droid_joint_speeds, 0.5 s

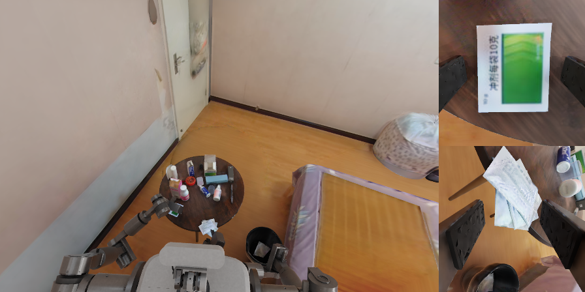R joints 133 -94 -165 -114 -8 105 2, 353 -23 618, 78 18 -59, 62 -35 70, 49. L joints -112 -87 139 -110 -9 104 -33, 519 218 595, 32 -12 -94, -34 -94 1, 83. Camera -114 -56 1858, 69 1 -72, 5 -100 3

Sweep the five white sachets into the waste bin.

[-0.55, 0.26, -0.01, 0.15, -0.82, -0.90, -0.44, 0.39, -0.02, 0.00, -0.01, -0.03, -0.01, 0.04, 0.00, 0.12]
